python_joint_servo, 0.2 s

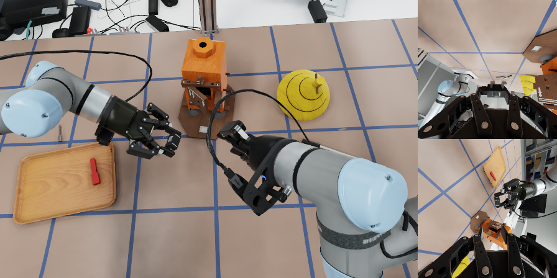R joints 104 -105 140 -171 -70 -118, 401 -41 277, 54 50 -67, 41 54 74, 48. L joints -83 -101 -111 -92 41 -61, 435 92 205, -29 -80 -53, 96 -22 -19, 57. Camera 166 -19 798, 42 4 -91, -3 -100 -5
right.servo_j([1.814, -1.827, 2.436, -2.984, -1.217, -2.058])
right.gripper.move(0.048)
left.servo_j([-1.445, -1.758, -1.939, -1.604, 0.724, -1.059])
left.gripper.move(0.057)

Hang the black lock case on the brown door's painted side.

right.servo_j([1.814, -1.828, 2.437, -2.983, -1.217, -2.057])
left.servo_j([-1.491, -1.772, -1.906, -1.626, 0.709, -1.080])
left.gripper.move(0.017)
